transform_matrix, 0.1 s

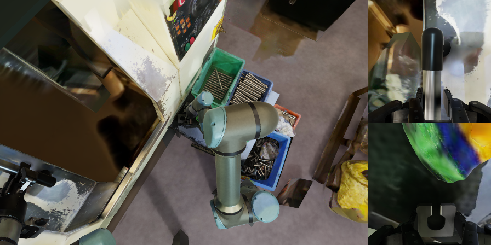R 557 -375 18, 23 25 -94, -73 68 1, 58. L 633 193 663, 76 -25 -60, 14 96 -22, 32. Camera 290 -93 1236, 20 -20 -96, -72 -69 0
right matrix: -0.639 -0.735 0.226 0.557 -0.690 0.678 0.253 -0.375 -0.339 0.006 -0.941 0.018; gripper: 0.058
left matrix: -0.635 0.139 0.760 0.633 -0.087 0.964 -0.249 0.193 -0.768 -0.225 -0.600 0.663; gripper: 0.032

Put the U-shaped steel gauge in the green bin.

right matrix: -0.639 -0.735 0.227 0.543 -0.690 0.678 0.253 -0.388 -0.340 0.005 -0.941 0.062; gripper: 0.018
left matrix: -0.635 0.138 0.760 0.633 -0.087 0.965 -0.248 0.193 -0.768 -0.223 -0.601 0.663
